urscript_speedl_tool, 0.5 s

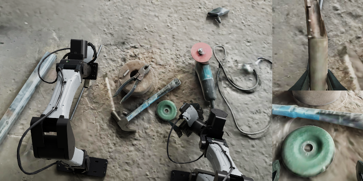R 174 1012 188, -60 54 58, 68 -2 73, 98. L -196 960 358, 2 95 32, 99 1 -11, 22. Camera 1049, 0 96 27, 100 0 0

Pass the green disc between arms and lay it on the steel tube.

speedl(in_tool([0.000, -0.001, 0.001, 0.00, 0.00, 0.00]), a=5) # right
rq_move(0) # right
speedl(in_tool([-0.001, -0.099, 0.063, 0.00, 0.00, -0.01]), a=5) # left
rq_move(255) # left
